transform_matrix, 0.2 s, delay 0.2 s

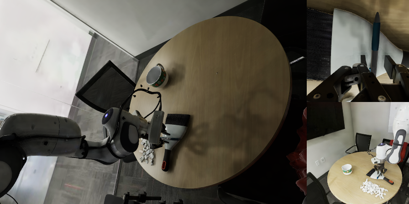R 486 -21 52, 0 0 -100, -100 8 0, 34. Camera 282 -629 757, 38 67 -64, 12 -72 -68
matrix: -0.084 -0.996 0.001 0.486 -0.996 0.084 -0.003 -0.021 0.003 -0.001 -1.000 0.052; gripper: 0.034

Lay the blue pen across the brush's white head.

matrix: -0.085 -0.996 -0.001 0.486 -0.996 0.085 -0.002 -0.020 0.002 0.001 -1.000 0.141
